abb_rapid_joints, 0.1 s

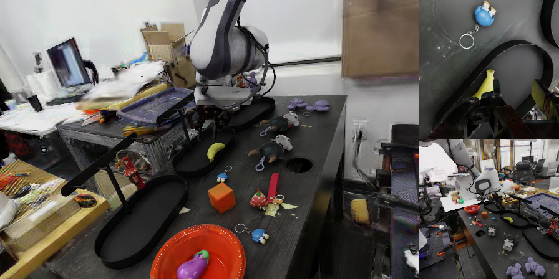R joints 2 28 -1 -121 22 167 27, 650 17 115, 30 11 -95, 69 66 29, 43. Camera 243 539 449, 54 -70 -46, -84 -50 -22
MoveAbsJ [2.5,28.5,-0.6,-120.6,22.3,166.7,26.9], vmax, fine, tool0;
g_MoveTo 42.6;

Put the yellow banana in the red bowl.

MoveAbsJ [8.2,33.1,-8.1,-114.9,22.1,162.0,42.1], vmax, fine, tool0;
g_MoveTo 42.4;
